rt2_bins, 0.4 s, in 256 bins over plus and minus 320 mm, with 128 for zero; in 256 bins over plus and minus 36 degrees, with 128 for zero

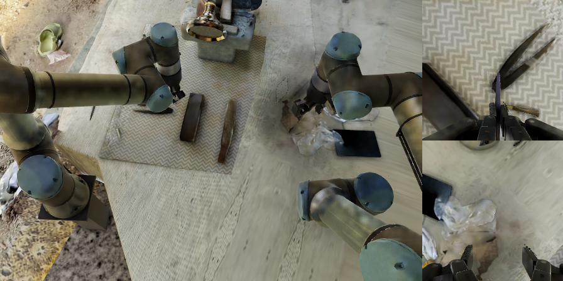R 247 -310 211, 0 0 -100, -42 91 0, 65. L 361 134 88, -4 -1 -100, 77 63 -4, 8. Camera -295 -17 1115, 43 1 -90, 5 -100 1

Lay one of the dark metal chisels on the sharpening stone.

0 128 128 128 128 128 128 63 114 115 131 130 124 168 255
